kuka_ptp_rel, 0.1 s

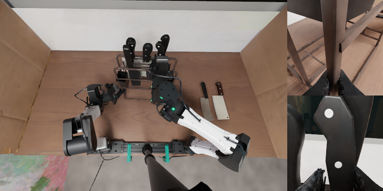R joints 53 77 68 20 54 -17, 344 -35 455, 99 -5 12, -6 -99 13, 29. L joints 9 87 29 23 64 31, 334 157 141, 52 -81 -26, -84 -54 0, 11. Camera -8 39 895, 38 -1 -93, 0 -100 1

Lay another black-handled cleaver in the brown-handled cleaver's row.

R: PTP_REL {A1 0.04, A2 1.19, A3 5.71, A4 -3.56, A5 0.14, A6 -0.38}
R: GRIP(0.0)
L: GRIP(0.0)
